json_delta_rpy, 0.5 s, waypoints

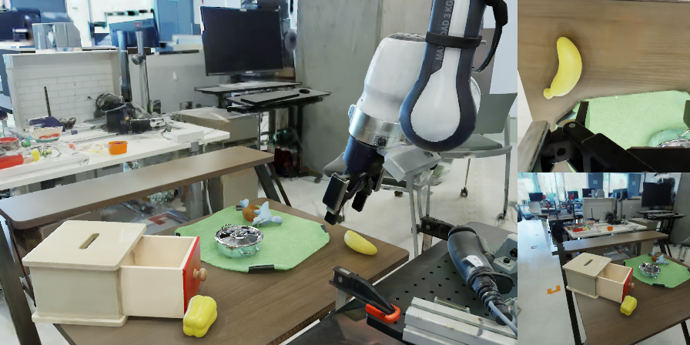R 490 -44 103, 28 2 -96, -7 100 0, 88. Camera -2 617 448, 71 -64 -30, -67 -74 0

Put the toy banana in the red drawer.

{"arm": {"position": {"x": -8.2, "y": -70.3, "z": -4.5}, "rotation": {"roll": -0.7, "pitch": 2.5, "yaw": -10.1}}}
